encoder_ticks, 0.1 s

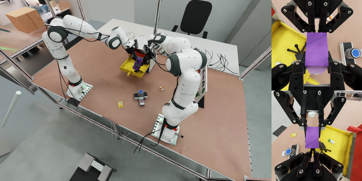R joints 41 10 -6 -112 42 115 -100, 394 -70 265, -35 48 -80, 89 45 -12, 8. L joints -36 2 -16 -122 -25 153 26, 378 -24 317, 13 -52 -85, -88 -46 15, 37. Camera -466 -403 1069, 53 25 -81, 43 -90 0
2513,2165,1983,774,2524,3356,908,8,1634,2071,1861,655,1761,3785,2348,37

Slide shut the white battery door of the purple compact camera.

2517,2169,1986,766,2527,3367,903,0,1634,2071,1861,655,1761,3784,2348,0
